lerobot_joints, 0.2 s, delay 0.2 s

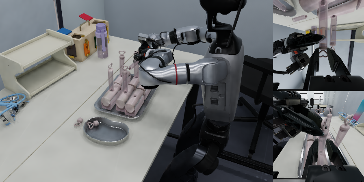R joints -67 -50 70 39 72 -15 68, 337 -54 139, 8 98 -19, 100 -8 -1, 19. L joints -87 41 -82 -24 79 -1 -63, 333 -45 172, 83 -41 -38, 44 90 1, 20. Camera -73 907 735, 32 -75 -58, -92 -40 0
{"right_j1.pos": -67.2, "right_j2.pos": -49.9, "right_j3.pos": 70.0, "right_j4.pos": 39.3, "right_j5.pos": 71.8, "right_j6.pos": -15.1, "right_j7.pos": 68.4, "right_grip.pos": 24, "left_j1.pos": -86.9, "left_j2.pos": 41.4, "left_j3.pos": -82.4, "left_j4.pos": -24.1, "left_j5.pos": 79.5, "left_j6.pos": -1.4, "left_j7.pos": -62.8, "left_grip.pos": 24}

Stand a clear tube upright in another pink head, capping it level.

{"right_j1.pos": -67.2, "right_j2.pos": -48.9, "right_j3.pos": 69.8, "right_j4.pos": 40.2, "right_j5.pos": 71.9, "right_j6.pos": -15.4, "right_j7.pos": 69.7, "right_grip.pos": 39, "left_j1.pos": -86.8, "left_j2.pos": 41.8, "left_j3.pos": -82.5, "left_j4.pos": -24.5, "left_j5.pos": 79.6, "left_j6.pos": -1.3, "left_j7.pos": -62.7, "left_grip.pos": 43}
